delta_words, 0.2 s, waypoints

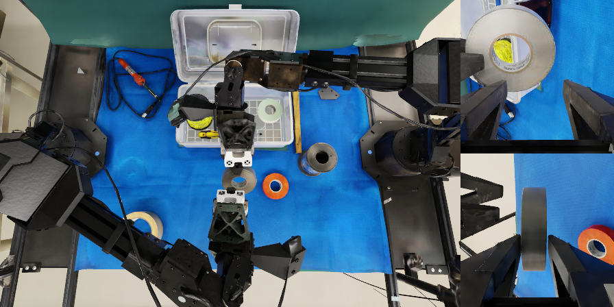R 14 482 73, 1 73 -68, -2 68 73, 19. L 2 490 6, 5 74 67, -2 67 -74, 39. Camera 680, 0 98 21, 100 0 0

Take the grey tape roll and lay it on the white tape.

R right 2 down 2 away 11 ccw 4 close 19 L left 32 up 10 near 5 tipnear 7 cw 1 tipright 1 open 1
